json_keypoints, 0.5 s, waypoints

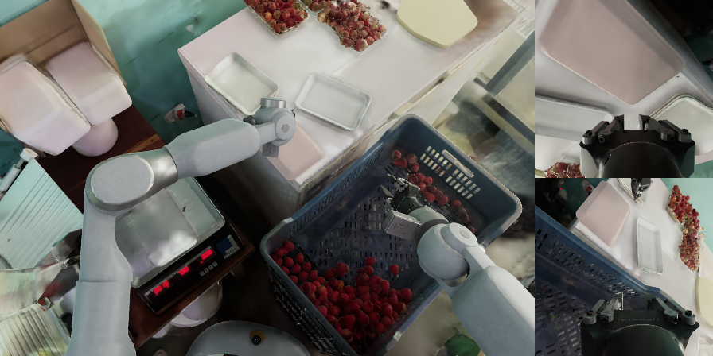R 547 -254 385, 69 23 -68, 72 -20 66, 30. L 752 43 274, 59 1 -81, -5 100 -2, 23. Camera 156 -39 1283, 36 7 -93, 20 -98 0
{"right": {"points": [463.7, -282.3, 467.1, 528.5, -249.3, 368.4, 564.7, -259.2, 401.6]}, "left": {"points": [682.1, 41.2, 371.2, 751.3, 64.1, 273.5, 753.6, 21.5, 274.4]}}

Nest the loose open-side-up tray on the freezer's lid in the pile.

{"right": {"points": [463.6, -282.2, 467.2, 528.3, -249.2, 368.3, 564.8, -259.2, 401.8]}, "left": {"points": [690.3, 13.7, 364.1, 750.3, 15.1, 257.9, 768.1, -20.5, 276.5]}}
